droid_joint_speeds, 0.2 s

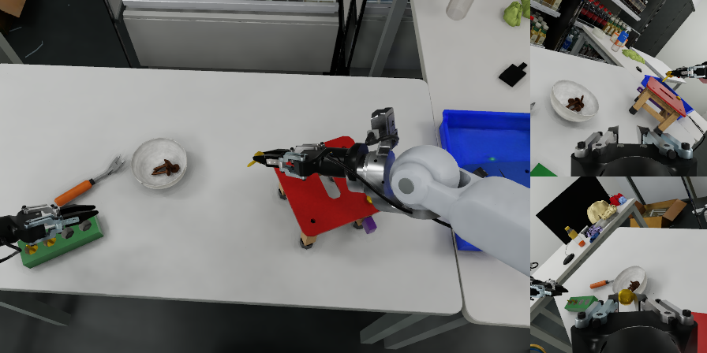R joints 29 45 -80 93 114 -19 -16, 552 49 215, 25 87 -42, 69 -46 -56, 22. L joints 41 0 22 -86 -92 11 58, 448 358 156, 46 -83 -32, -60 -56 58, 25. Camera 167 14 896, 45 3 -89, 7 -100 0

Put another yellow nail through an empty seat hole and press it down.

[0.29, 0.09, -0.12, -0.11, -0.38, -0.40, -0.02, 1.00, -0.03, 0.05, -0.03, 0.21, 0.54, -0.17, 0.18, 0.71]
